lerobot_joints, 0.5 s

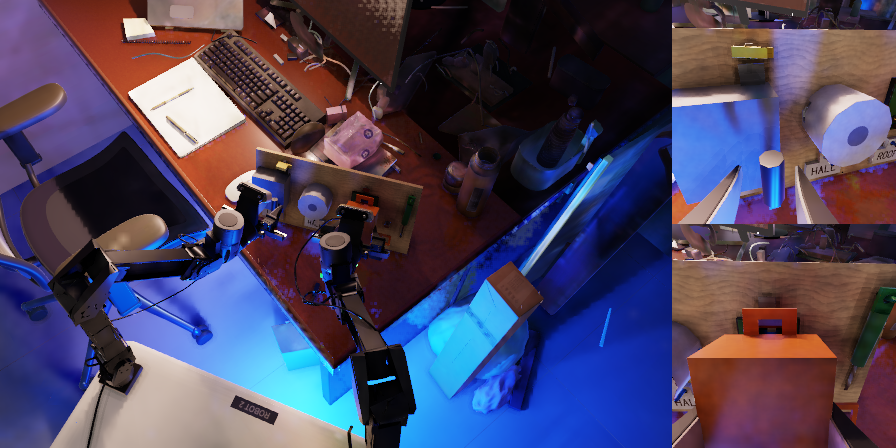R joints 36 103 65 14 28 10, 466 -73 140, 92 9 -38, 10 -99 2, 72. L joints -26 94 47 30 -15 -9, 448 131 132, 93 -17 -32, -15 -99 8, 38. Camera -153 -269 1244, 47 19 -86, 37 -93 0
{"right_j1.pos": 35.8, "right_j2.pos": 102.8, "right_j3.pos": 64.8, "right_j4.pos": 13.8, "right_j5.pos": 28.3, "right_j6.pos": 9.9, "right_grip.pos": 82, "left_j1.pos": -26.2, "left_j2.pos": 93.8, "left_j3.pos": 46.8, "left_j4.pos": 29.9, "left_j5.pos": -15.0, "left_j6.pos": -9.4, "left_grip.pos": 43}

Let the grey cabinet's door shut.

{"right_j1.pos": 34.8, "right_j2.pos": 106.1, "right_j3.pos": 68.2, "right_j4.pos": 16.1, "right_j5.pos": 27.0, "right_j6.pos": 9.4, "right_grip.pos": 35, "left_j1.pos": -26.4, "left_j2.pos": 93.8, "left_j3.pos": 46.9, "left_j4.pos": 30.4, "left_j5.pos": -15.1, "left_j6.pos": -9.6, "left_grip.pos": 43}
